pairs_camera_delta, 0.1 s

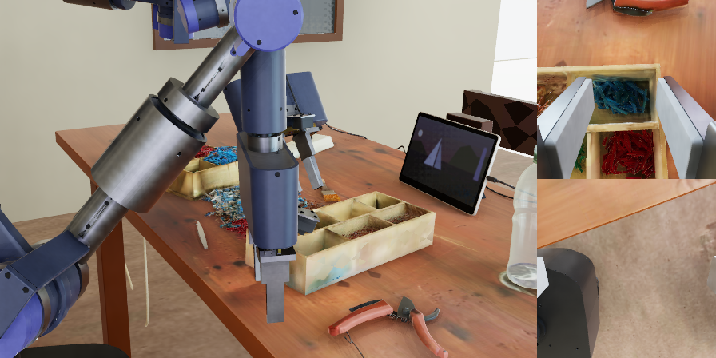R 0 125 732, 2 95 31, 15 31 -94, 90. L 55 6 963, 33 93 -16, -79 17 -59, 34. Camera 452, 1 -95 -30

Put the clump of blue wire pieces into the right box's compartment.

done
